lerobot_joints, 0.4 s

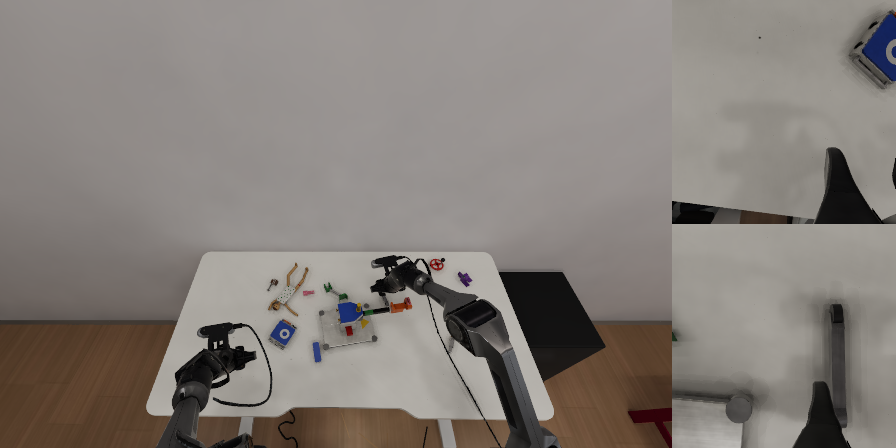R joints 25 140 -103 -5 36 13, 492 -83 72, 31 10 -95, 27 -96 -1, 43. L joints 23 67 -23 -22 27 30, 221 361 185, 41 0 -91, 15 -99 7, 30. Camera -49 76 1019, 67 2 -75, 1 -100 -2
{"right_j1.pos": 25.0, "right_j2.pos": 139.6, "right_j3.pos": -102.9, "right_j4.pos": -5.5, "right_j5.pos": 35.7, "right_j6.pos": 12.8, "right_grip.pos": 43, "left_j1.pos": 22.6, "left_j2.pos": 67.0, "left_j3.pos": -22.8, "left_j4.pos": -21.8, "left_j5.pos": 26.6, "left_j6.pos": 29.8, "left_grip.pos": 30}

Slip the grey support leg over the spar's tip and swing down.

{"right_j1.pos": 25.1, "right_j2.pos": 141.7, "right_j3.pos": -104.8, "right_j4.pos": -6.2, "right_j5.pos": 35.0, "right_j6.pos": 12.7, "right_grip.pos": 44, "left_j1.pos": 22.6, "left_j2.pos": 67.0, "left_j3.pos": -22.8, "left_j4.pos": -21.8, "left_j5.pos": 26.6, "left_j6.pos": 29.8, "left_grip.pos": 30}
